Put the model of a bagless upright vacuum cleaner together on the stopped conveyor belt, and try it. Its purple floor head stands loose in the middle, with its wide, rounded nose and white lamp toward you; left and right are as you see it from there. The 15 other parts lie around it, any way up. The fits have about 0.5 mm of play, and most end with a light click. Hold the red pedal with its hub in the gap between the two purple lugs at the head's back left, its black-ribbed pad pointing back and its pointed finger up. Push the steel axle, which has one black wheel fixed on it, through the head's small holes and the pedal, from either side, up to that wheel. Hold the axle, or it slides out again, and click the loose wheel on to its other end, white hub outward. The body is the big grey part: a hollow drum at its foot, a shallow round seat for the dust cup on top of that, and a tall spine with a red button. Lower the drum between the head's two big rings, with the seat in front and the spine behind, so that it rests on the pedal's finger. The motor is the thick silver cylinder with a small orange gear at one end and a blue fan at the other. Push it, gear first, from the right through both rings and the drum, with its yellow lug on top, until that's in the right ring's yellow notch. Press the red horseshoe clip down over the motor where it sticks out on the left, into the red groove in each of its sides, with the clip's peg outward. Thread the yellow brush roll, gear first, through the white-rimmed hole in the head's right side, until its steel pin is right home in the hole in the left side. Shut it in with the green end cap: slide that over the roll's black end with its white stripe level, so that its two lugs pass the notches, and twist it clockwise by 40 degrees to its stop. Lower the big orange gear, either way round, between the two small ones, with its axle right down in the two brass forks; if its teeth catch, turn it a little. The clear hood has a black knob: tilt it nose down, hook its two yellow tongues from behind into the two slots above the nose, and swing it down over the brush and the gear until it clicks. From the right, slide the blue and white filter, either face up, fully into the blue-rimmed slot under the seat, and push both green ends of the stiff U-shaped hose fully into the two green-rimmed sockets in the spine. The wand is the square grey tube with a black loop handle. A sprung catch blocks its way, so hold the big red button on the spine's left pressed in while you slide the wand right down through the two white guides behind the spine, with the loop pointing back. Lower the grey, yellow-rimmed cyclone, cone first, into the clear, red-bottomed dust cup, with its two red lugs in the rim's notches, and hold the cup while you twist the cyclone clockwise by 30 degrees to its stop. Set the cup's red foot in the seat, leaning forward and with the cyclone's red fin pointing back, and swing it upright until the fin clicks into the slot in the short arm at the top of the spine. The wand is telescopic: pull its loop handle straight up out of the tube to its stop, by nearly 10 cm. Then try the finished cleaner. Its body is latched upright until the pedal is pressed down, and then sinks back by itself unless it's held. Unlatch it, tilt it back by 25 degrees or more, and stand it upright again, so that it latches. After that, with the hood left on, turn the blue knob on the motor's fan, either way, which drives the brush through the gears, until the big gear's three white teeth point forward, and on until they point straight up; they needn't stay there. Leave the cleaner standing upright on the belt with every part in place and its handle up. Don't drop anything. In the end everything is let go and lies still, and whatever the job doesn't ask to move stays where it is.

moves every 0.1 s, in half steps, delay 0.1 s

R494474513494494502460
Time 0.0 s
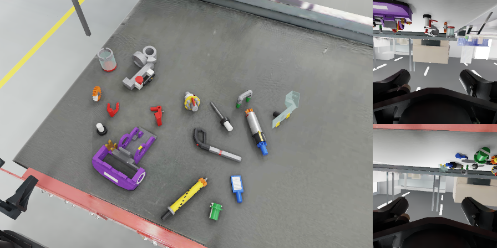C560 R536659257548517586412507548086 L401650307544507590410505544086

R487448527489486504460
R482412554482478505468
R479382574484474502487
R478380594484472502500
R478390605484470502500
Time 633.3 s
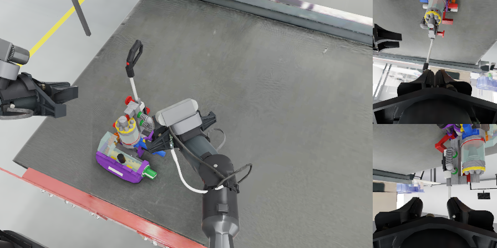C560 R489633338454539580413500450039 L445607333551561561416520551000

R425444516511466507500 L515596499461506500500
R430450512511470507500 L513596495459506494500
R433456510510474505500 L511598494454506492500
R439462508508478505500 L511602489449504485500
R445466502507482506500 L511600489446502482500
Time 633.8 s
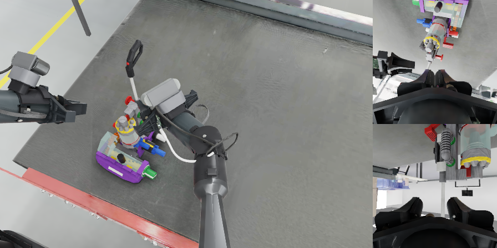C560 R477634349442536573422501438039 L443625333553574542417534544000

R459458488507486506500 L512588487446500476500
R470448477507488506500 L512576487446498471500
R478440470508490505500 L512564487449496468500
R482438468509490507500 L513556489452496463500
R482438468509490507500 L512544493455492459500
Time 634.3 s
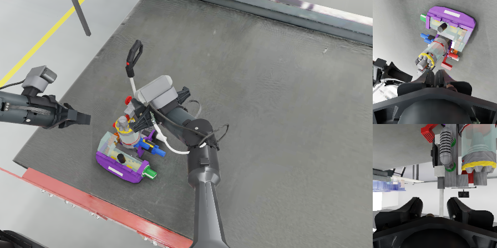C560 R474637352441537571423500436039 L441637333561575526421553530000

R482438468509490507500 L513536495455490455500
R483444472508492505500 L513524499456488452500
R488456479507494506500 L512516504459486449500
R493476488 L511506511460486447500
R496494495 L513500517463486443500
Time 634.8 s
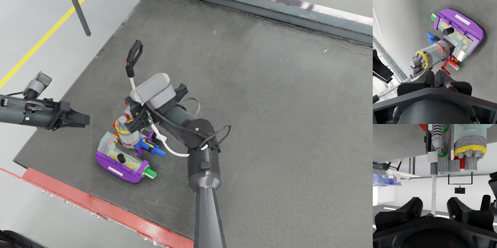C560 R472629348437533570426501433039 L438644337574563521434575507000

L526498535467492448500
R501506502 L540496549471498453500
R503506501 L554498557478506464500
R503506501 L561498558482510470500
R500506500 L552492536486510473500
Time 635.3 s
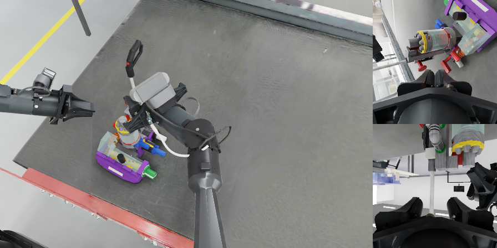C560 R472628348437532570426501433039 L440648350581555521445583495000

R500504500 L552492523486512475500
R500504500 L552492519486512475500
L552492519488512475500
L550492513486512475500
L548490508486510475500
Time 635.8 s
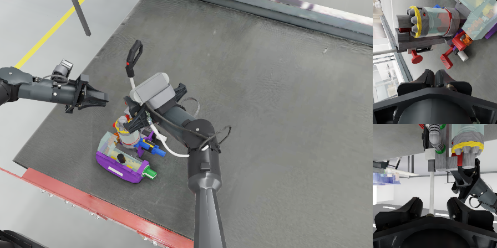C560 R472629348437532570426501433039 L446654360582555518445584496000

L549488505488510475500
L549488505488510475500
L549490505489510476500
L548490508489510476500
L548490508489510476500
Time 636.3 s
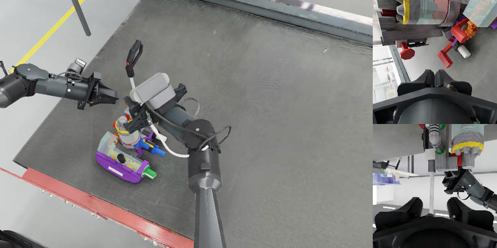C560 R472629348437532570426501433039 L451661367582555514445583496000

L553490504489510476500
L557488498489510476500
L549478488491508476500
L547472484491506476500
L547466482491506476500
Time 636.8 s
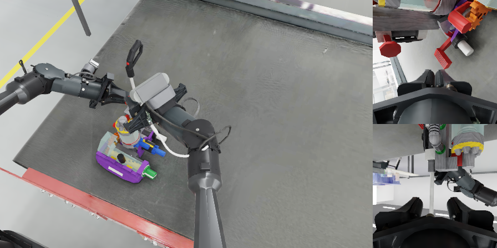C560 R472629348437532570426501433039 L456668371582555512445583496000

L547462482491506476500
L546462480490504474500
L537458479490504474500
L535456480491504476500
L535456480491504476500
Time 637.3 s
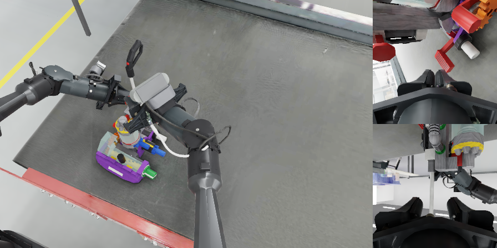C560 R472629348437532570426501433039 L461670372583555512445584496000

L538458481491504476500
L540458481491504476500
L535456480491504476500
L528452479491504476500
L524450478491504476500
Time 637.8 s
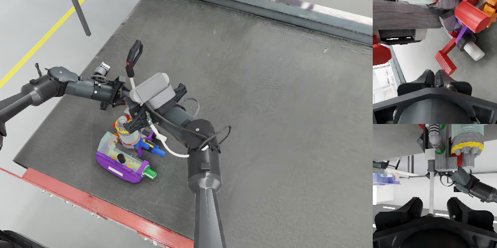C560 R472629348437532570426501433039 L463671372583555512445584497000

L522450479491504476500
L522450479491506476500
L521450477491506476500
L519454478491506478500
L515462484493504481500
L509470490495502487500
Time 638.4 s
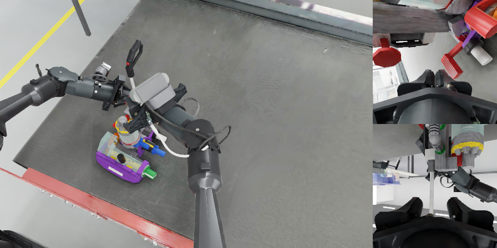C560 R472629348437532570426501433039 L465668370587549509451587495000

L506478493497500493500
L501488497
L500496500
hold
hold
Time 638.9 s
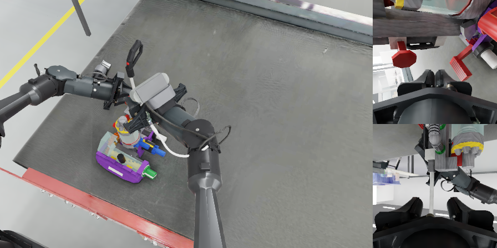C560 R472629348437532570426501433039 L466665370588546508454589495000

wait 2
R501510508497502499500
R502522516
R494526524496502500500
R488522530
R482512532
R482502531
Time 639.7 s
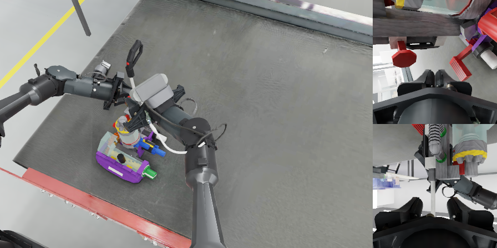C560 R470634351437534569426498433039 L466665370588546508454589494000

R486498525
R488496519
R490494519
R493494515
R495494515
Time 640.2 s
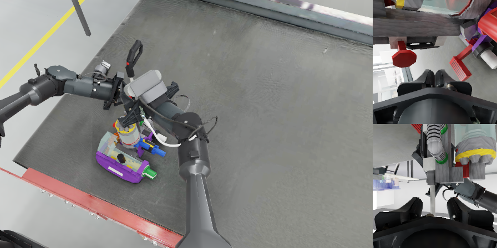C560 R467636355437535569426497433039 L466665370588546508454589494000

R495496515
R496498517
R497496514
R499492509
R502486506
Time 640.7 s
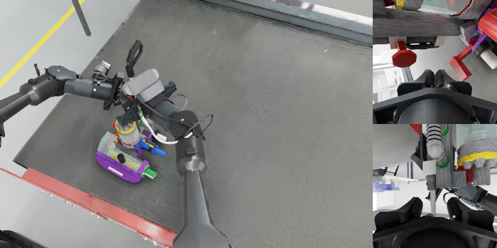C560 R465638356437535569426497433039 L466665370588546508454589494000

R502484506
R502484506
R502484506
R503488503
R503492501
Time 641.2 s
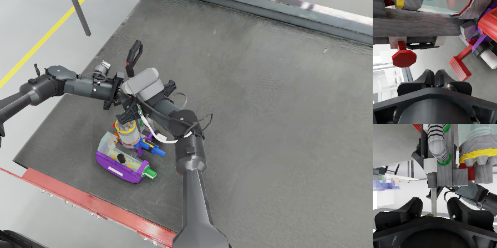C560 R465637357437534570425498433039 L466665370588546508454589494000

R503496501
R502496499
R502498499500500500474 L500508500
R500498500500500500474 L501518502501500502500
R500498500500500500486 L501526504501500504500
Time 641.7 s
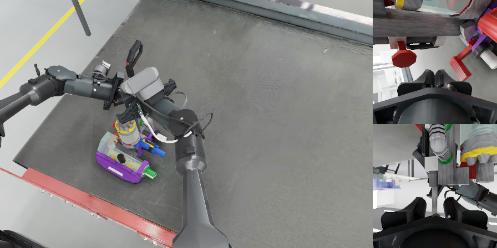C560 R465636357437534570425499433021 L466665370588546508454589494000

L502528506
L502528506502500506500
L504528505502500506500
L503522503504500505500
L504516500504502505500
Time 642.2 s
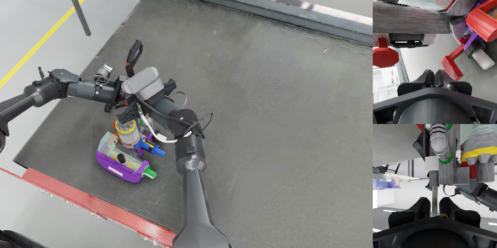C560 R465636357437534570425499433014 L466671371587549509452587492000

L506510498505502502500
L506506498
L506512498
L506516498
L506520498
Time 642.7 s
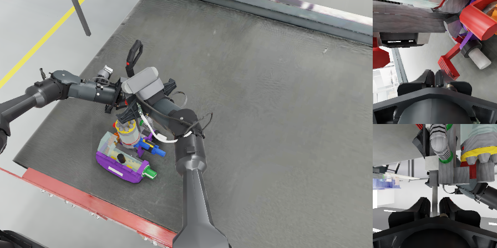C560 R465636357437534570425499433014 L466673371586549509451587493000

L506520498
L506516498
L505518496
L505522496
L505522496
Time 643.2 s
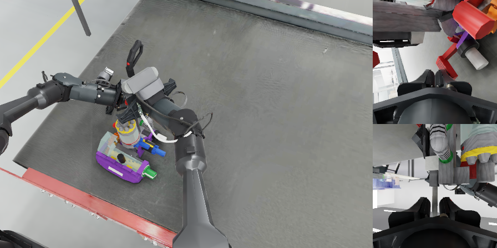C560 R465636357437534570425499433014 L466674371587549510452587494000

L504520494
L504518494
L503516492
L503516492
L503514492
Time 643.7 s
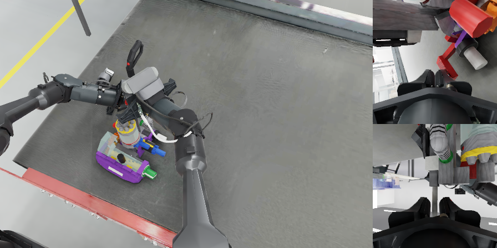C560 R465636357437534570425499433014 L466675372587548510452588494000

L503514492
L503512492
L504506494
L503502497
hold
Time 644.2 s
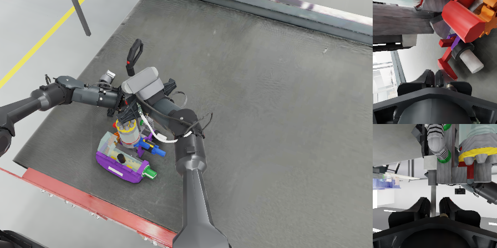C560 R465636357437534570425499433014 L466678371587549509451587494000

hold
hold
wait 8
R504502505497502503500
R506502511496502506500
R508504514494504507500
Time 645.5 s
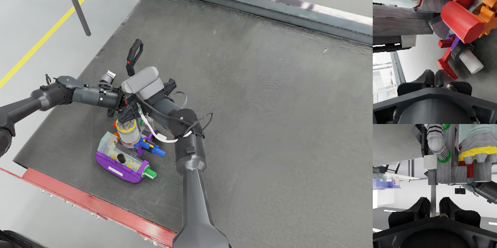C560 R465635358437534570425498434014 L466678371586550509451587495000

R507508512493502505500
R509512514491504505500
R510514515492504507500
R511514517492504507500
R509512514494502507500
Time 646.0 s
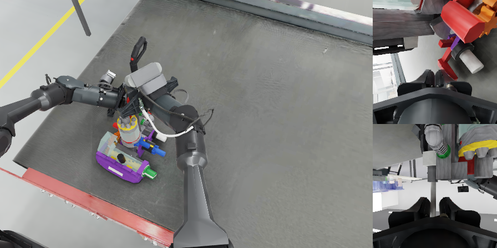C560 R467636360438534571423493436014 L466677371586550509451587495000

R509512514492502507500
R509512514492502507500
R509514514492502507500
R509514514492502507500
R507512508495502504500
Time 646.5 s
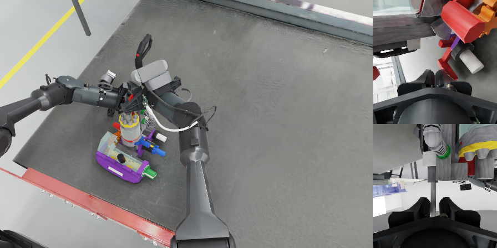C560 R468637363438534571422486438014 L466677371586550509451587495000

R503508503
R503506501
R500506500
R500506500
R500506500
R500506500
R500506500
R500504500
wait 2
L500484500
L500470500
L491458499
L484450497
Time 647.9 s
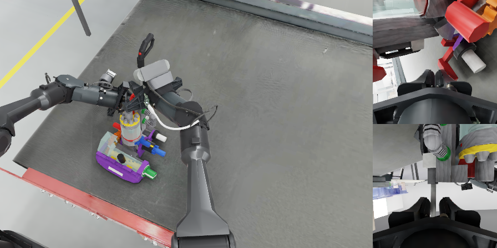C560 R469638364438534571422484439014 L467675370586549508451587494000

L464450496
L450452498
R509508514492502507500 L437454496
R515514528487506516500 L433458493
R521518539482508520500 L456472491
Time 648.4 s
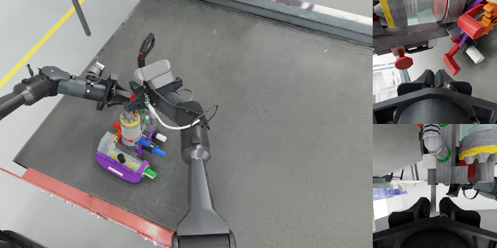C560 R470640366437534570422479441014 L458665370587549508451587496000

R525516542483510522500 L476486494
R521514537484508521500 L494498496
R518510532487508518500 L499502496
R511502524492506514500
R506498517495504510500
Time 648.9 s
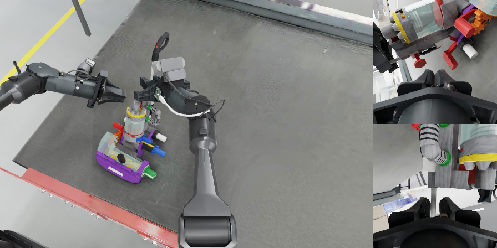C560 R474647373438535570422462450014 L455663370587549509451587495000

R505494513497502508500
R502492510498502507500
R501490508498500507500
R501490508500500504500
R501488508500500506500
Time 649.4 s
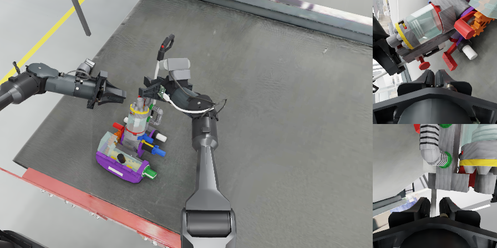C560 R476651376438536570423454455014 L455663369587549509451587495000

R500486506500502504500
R499482503
R496476500
R496472500506498500500
R497470499506498500500
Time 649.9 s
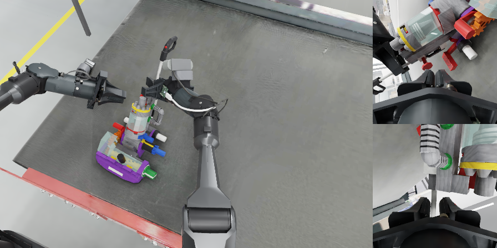C560 R477653377438537570424451458014 L455663369587549509451587495000

R497470497506498500500
R495470498506498500500
R497472499506500500500
R497474499506500500500
R497480499
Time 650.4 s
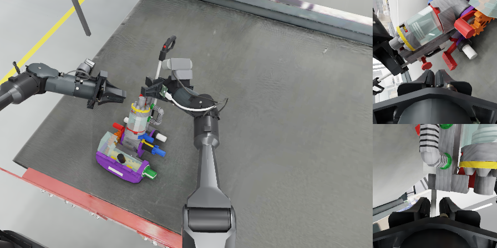C560 R476652377437536569424452457014 L455663369587549509451587495000

R497484499
R500488500
R498494501
hold
hold
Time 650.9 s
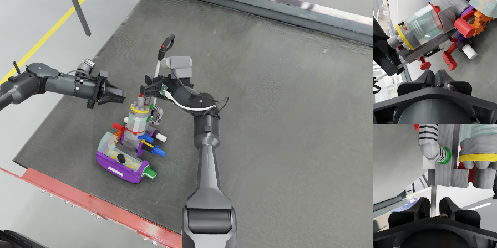C560 R476650377438535570424453456014 L455663369587549509451587495000

hold
R492488490506496493500
R485478478513494484500
R479470467518490480500
R477470462517490478500
R476476460517490478500
R476484460516490479500
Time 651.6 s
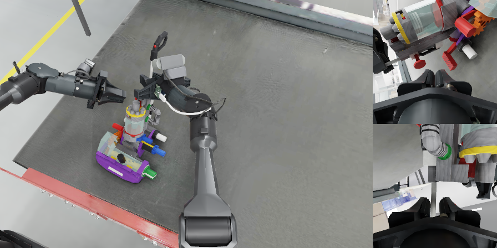C560 R473643372438534570422467447014 L455663369587549509451587495000

R477490462516490479500
R478498465512492481500
R483506472507494485500
R482504468509492484500
R481498462512492481500
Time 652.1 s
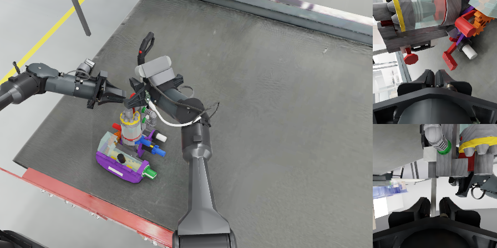C560 R469636364437533571423486438014 L455663369587549509451587495000

R487504471509494484500
R492514486503496490500
R500528500
R504536505491500499500
R504538505491502499500
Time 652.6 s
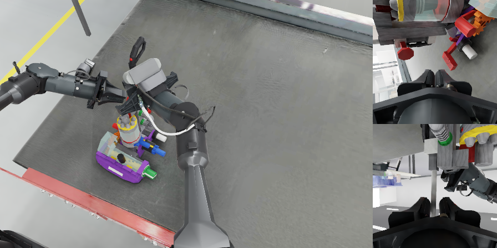C560 R466631360437532571424496435014 L455663369587549509451587495000

R504538505491502499500
R504536505492500501500
R502528506494500500500
R501522504
R500512500
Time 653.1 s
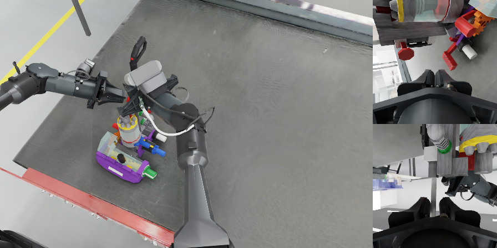C560 R466634360437534570424494435014 L455663369587549509451587495000

R500506500
hold
R498498494501498497500
R494496489505498496500
R493496488504498494500
R494490485508496493500
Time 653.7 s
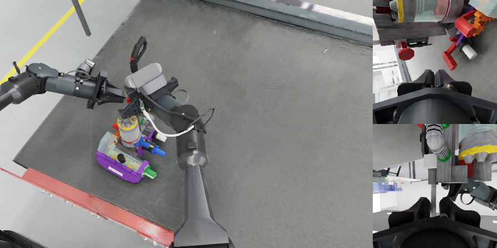C560 R467638359438536569424495435013 L455663369587549509451587495000

R492480484510496492500
R490480485510496492500
R489480483511496494500
R489480483510496492500
R490482485511496494500
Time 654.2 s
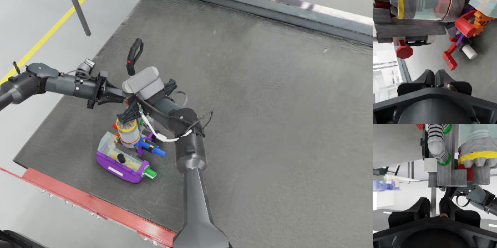C560 R465637357437536569426500433013 L455663369587549509451587495000

R488480485511498494500
R490478485511498494500
R487478483511496494500
R488480485507496495500
R492482490506498498500
